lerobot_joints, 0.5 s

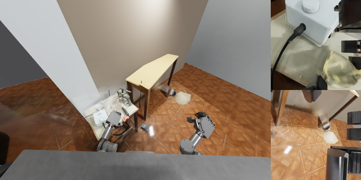R joints -107 91 -132 86 71 96 134, 427 -438 138, 71 20 -68, -20 98 8, 64, tips -59 -56 143, -76 -128 142, -53 -148 141, -5 -90 64. L joints -73 -115 -96 70 -144 -27 29, 448 238 32, -3 35 -94, 97 22 6, 47, tips -56 83 128, -71 149 129, -38 151 127, -11 105 32. Torso joints 32. Base. Camera 58 -1 807, 73 5 -68, 3 -100 -3
{"right_j1.pos": -106.8, "right_j2.pos": 91.3, "right_j3.pos": -132.4, "right_j4.pos": 86.5, "right_j5.pos": 70.7, "right_j6.pos": 95.8, "right_j7.pos": 134.0, "right_grip.pos": 52, "right_thumb_x.pos": -59.4, "right_thumb_y.pos": -55.7, "right_thumb_z.pos": 143.2, "right_index_x.pos": -76.2, "right_index_y.pos": -128.4, "right_index_z.pos": 142.2, "right_middle_x.pos": -53.0, "right_middle_y.pos": -148.4, "right_middle_z.pos": 140.7, "right_ring_x.pos": -5.5, "right_ring_y.pos": -89.9, "right_ring_z.pos": 63.7, "left_j1.pos": -72.5, "left_j2.pos": -114.9, "left_j3.pos": -95.6, "left_j4.pos": 69.9, "left_j5.pos": -144.3, "left_j6.pos": -26.8, "left_j7.pos": 28.5, "left_grip.pos": 36, "left_thumb_x.pos": -56.4, "left_thumb_y.pos": 83.0, "left_thumb_z.pos": 127.9, "left_index_x.pos": -70.7, "left_index_y.pos": 149.0, "left_index_z.pos": 128.6, "left_middle_x.pos": -38.0, "left_middle_y.pos": 151.4, "left_middle_z.pos": 126.6, "left_ring_x.pos": -11.0, "left_ring_y.pos": 104.7, "left_ring_z.pos": 32.3, "t1.pos": 32.0, "forward.pos": 0.0, "left.pos": 0.0, "turn_left.pos": 0.0}

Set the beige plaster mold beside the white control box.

{"right_j1.pos": -106.8, "right_j2.pos": 91.3, "right_j3.pos": -132.4, "right_j4.pos": 86.5, "right_j5.pos": 70.7, "right_j6.pos": 95.8, "right_j7.pos": 134.0, "right_grip.pos": 54, "right_thumb_x.pos": -59.4, "right_thumb_y.pos": -55.9, "right_thumb_z.pos": 143.1, "right_index_x.pos": -76.1, "right_index_y.pos": -128.2, "right_index_z.pos": 142.1, "right_middle_x.pos": -52.8, "right_middle_y.pos": -148.1, "right_middle_z.pos": 140.6, "right_ring_x.pos": -5.5, "right_ring_y.pos": -89.9, "right_ring_z.pos": 63.7, "left_j1.pos": -72.9, "left_j2.pos": -115.7, "left_j3.pos": -96.8, "left_j4.pos": 68.4, "left_j5.pos": -145.0, "left_j6.pos": -28.2, "left_j7.pos": 30.2, "left_grip.pos": 35, "left_thumb_x.pos": -56.6, "left_thumb_y.pos": 83.5, "left_thumb_z.pos": 127.6, "left_index_x.pos": -70.7, "left_index_y.pos": 149.1, "left_index_z.pos": 128.6, "left_middle_x.pos": -38.0, "left_middle_y.pos": 151.3, "left_middle_z.pos": 126.6, "left_ring_x.pos": -11.0, "left_ring_y.pos": 104.7, "left_ring_z.pos": 32.3, "t1.pos": 32.0, "forward.pos": -0.1, "left.pos": 0.1, "turn_left.pos": 0.0}
